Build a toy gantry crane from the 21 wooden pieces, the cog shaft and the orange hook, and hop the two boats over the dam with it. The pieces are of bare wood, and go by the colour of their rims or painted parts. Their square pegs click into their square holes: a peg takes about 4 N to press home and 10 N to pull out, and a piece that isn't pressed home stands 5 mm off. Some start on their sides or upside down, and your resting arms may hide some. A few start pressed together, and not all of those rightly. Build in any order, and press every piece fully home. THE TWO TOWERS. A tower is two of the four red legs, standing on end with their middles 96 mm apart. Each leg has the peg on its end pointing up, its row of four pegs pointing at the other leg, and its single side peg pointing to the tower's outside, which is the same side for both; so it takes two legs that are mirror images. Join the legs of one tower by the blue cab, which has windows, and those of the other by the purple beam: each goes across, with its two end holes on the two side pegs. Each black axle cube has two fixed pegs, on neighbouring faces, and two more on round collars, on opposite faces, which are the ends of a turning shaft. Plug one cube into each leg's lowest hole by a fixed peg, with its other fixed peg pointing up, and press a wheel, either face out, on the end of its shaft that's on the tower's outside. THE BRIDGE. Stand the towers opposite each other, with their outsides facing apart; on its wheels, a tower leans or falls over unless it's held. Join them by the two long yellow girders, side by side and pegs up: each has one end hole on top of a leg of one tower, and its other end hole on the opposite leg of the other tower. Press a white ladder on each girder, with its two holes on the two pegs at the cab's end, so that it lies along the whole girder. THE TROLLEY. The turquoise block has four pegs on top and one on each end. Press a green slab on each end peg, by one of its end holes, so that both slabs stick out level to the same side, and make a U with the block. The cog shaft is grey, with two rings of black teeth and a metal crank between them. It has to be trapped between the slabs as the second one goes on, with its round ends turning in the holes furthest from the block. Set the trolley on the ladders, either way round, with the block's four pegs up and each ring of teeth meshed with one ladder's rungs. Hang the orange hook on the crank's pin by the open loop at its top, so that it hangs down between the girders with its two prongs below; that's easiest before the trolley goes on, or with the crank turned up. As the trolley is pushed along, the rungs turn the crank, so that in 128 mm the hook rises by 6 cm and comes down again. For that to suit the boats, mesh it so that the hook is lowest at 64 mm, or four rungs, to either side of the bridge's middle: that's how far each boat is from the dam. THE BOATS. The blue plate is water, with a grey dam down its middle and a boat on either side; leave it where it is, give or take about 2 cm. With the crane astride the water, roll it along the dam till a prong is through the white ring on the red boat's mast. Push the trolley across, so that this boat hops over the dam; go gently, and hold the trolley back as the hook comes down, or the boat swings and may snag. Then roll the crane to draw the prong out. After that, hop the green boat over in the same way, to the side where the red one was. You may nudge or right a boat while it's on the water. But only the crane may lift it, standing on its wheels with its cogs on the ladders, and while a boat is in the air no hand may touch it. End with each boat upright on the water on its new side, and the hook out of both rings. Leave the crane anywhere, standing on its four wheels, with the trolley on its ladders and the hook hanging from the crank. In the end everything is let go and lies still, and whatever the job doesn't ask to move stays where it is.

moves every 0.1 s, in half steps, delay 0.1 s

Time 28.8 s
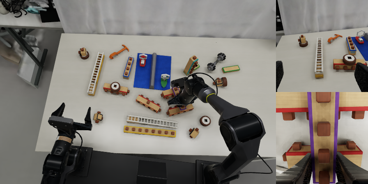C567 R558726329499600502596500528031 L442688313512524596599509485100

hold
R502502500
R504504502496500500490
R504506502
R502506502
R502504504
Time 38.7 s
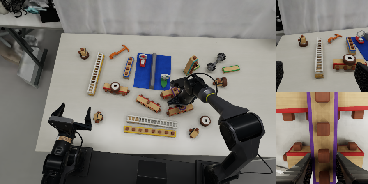C567 R557726329499600502596501529031 L442688313512524596599509485100

R504518498
R504520498
R504518498
R506518495
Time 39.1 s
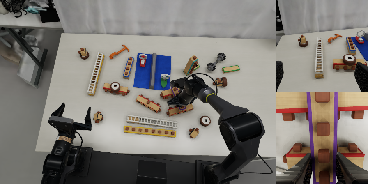C567 R557726329498600503596501529031 L442688313512524596599509485100

R506516495
R506516495
R506514495
R504514496
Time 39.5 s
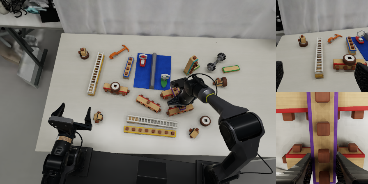C567 R557727329498600503596501529031 L442688313512524596599509485100

R504512498
R502510498
R502508498
hold
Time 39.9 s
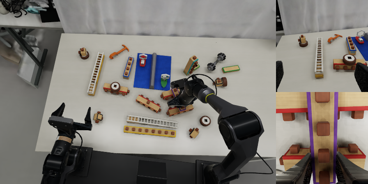C567 R558729329499600502596501528031 L442688313512524596599509485100

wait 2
R500504498
R500510500
R502514496498500498490
R503518492
R503520490496500498490
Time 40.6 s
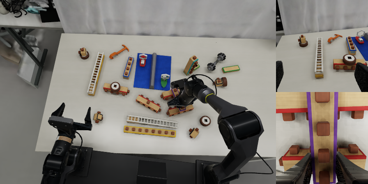C567 R558729329499600503596501528031 L442688313512524596599509485100

R505522487494500497490
R504524483492500497490
R506524481492500497490
R506524483492498497490
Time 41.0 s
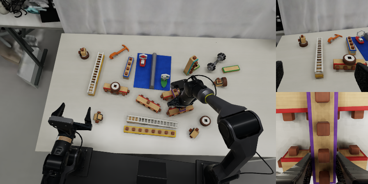C567 R558730329499600503596501528031 L442688313512524596599509485100

R506522483492498497490
R506522483492500497490
R506522483492500497490
R506522483492500497490
R506522483492498497490
R506522483492498497490
R506522483492498497490
R506522483492500497490
R504522483492500497490
R504522483492500497490
R504522483492498497490
R506522483492498497490
R503510494496500498490
R500500504502500500490
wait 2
R500502500500500500521
R500502500500500500521
R500502500500500500517
R498496504
R500498504
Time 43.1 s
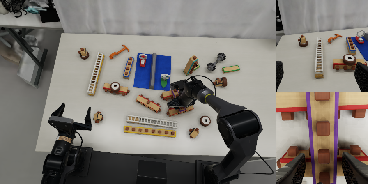C567 R558731328499600502596501528050 L442688313512524596599509485100

R500498502
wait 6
R500476500 L502494504487498491463
R500454500 L507486509472496485463
R498436498 L512480515463494478478
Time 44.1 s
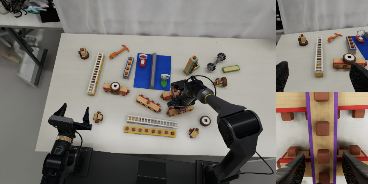C567 R558730329499600502596501527051 L442688314512527595599508485076

R498426498 L516478520459494475500
R498446498 L523482524459494473500
R500470498 L525486527457494473500
R500486496 L530488533456494471500
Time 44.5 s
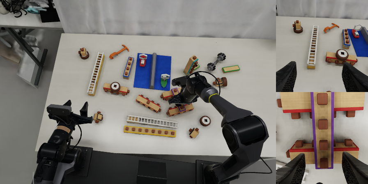C567 R558721329498600503596501527051 L445684317514548586599490489064

R500488498 L533490539458494471500
R500490498 L537490542460496470500
R500490498 L537490546460496470500
R498490500 L544494549460498470500
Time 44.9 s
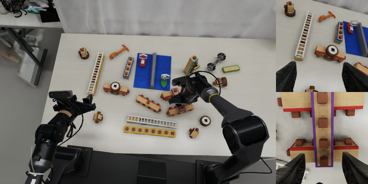C567 R558721328498600502596501527051 L450682324521564574596472496064

R498492500 L548498553460500470500
R498496500 L565504541463504474500
L578510527465506478500
L570510514472506483500
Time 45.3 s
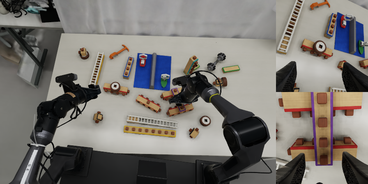C567 R558720329498600503596501527051 L460682331532574559591459502064

L575512504474506487500
L582518495475510491500
L577512491479510492500
L575516487477508495500
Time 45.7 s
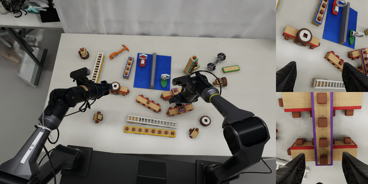C567 R558720329499600503596501527051 L472685331539579546588453505064

L579518483478508499500
L572518482480508498500
L572520476480508500500
L573522471480508502500
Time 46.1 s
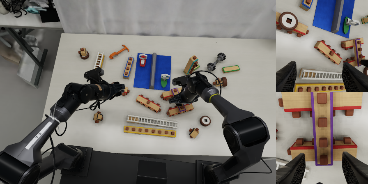C567 R558720329499600503596501527051 L484687328543583536588452506064

L569520472482508502500
L567520470482506504500
L570522464485508506500
L564522464485506506500
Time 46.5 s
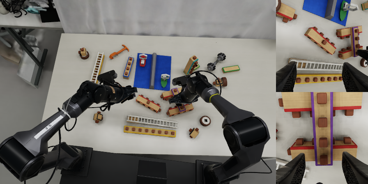C567 R558720329499600503596501527051 L496690323543587526589454507064

L562524461485506506500
L563524457485506508500
L558522457487506508500
L557524453489506507500
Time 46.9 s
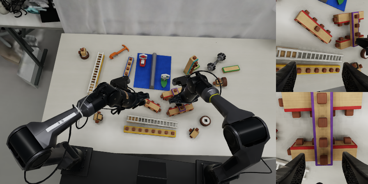C567 R558720329499600503596501527051 L507694316541590517590457507064

L559526449489504507500
L553524452489504507500
L552524448489504509500
L552526444491506509500
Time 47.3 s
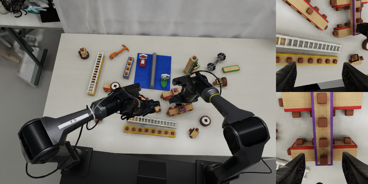C567 R558720329499600503596501527051 L515697309539591511591460508064

L546526444491506509500
L544526443493504511500
L545528438493504511500
L540526441495504511500
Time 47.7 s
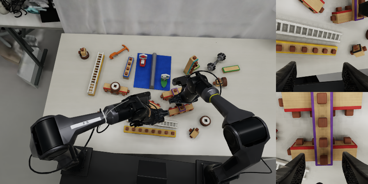C567 R558720329499600503596501527051 L524702299535594506593465507064

L544528443497508510500
L548530444501512512500
L545528453503512512500
L551526474513520511500
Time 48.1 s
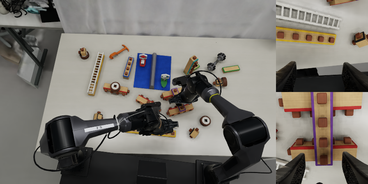C567 R558720329499600503596501527051 L532706290530595503595470502064

L560524495521528512500
L567524506529534511500
L570526510531538511500
L570528510533540510500
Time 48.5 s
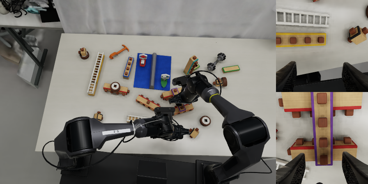C567 R558720329499600503596501527051 L543710290527596511595475484064

L570528510533540510500
L569528506533538510500
L569528504533538510500
L565530503533536510500
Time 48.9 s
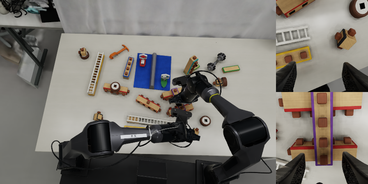C567 R558720329499600503596501527051 L555715291527594522590483460064

L556528500529532509500
L546522499525526509500
L534520500521520508500
L527518503517514506500
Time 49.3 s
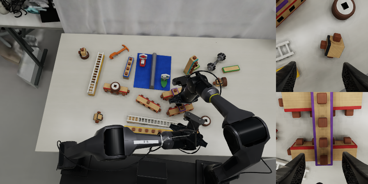C567 R558720329499600503596501527051 L564720292528591530583493445064

L521516504513512505500
L516514502510510503500
L514512500508508503500
L516510500508508503500
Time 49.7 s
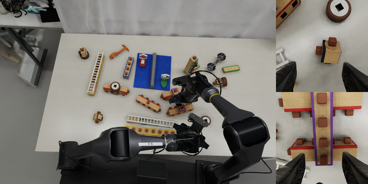C567 R558720329499600503596501527051 L566723292527590533581497441064

L518510498508508501500
L514510498508508503500
L510506499506506501500
L506502497504504502500
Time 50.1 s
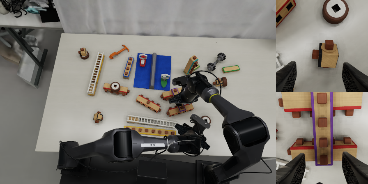C567 R558720329499600503596501527051 L568725293528590535579499439064

L504500498
L504498498
L504500498
hold
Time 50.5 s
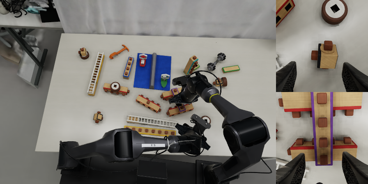C567 R558720329499600503596501527051 L569725293528589535579499438064

hold
hold
hold
hold
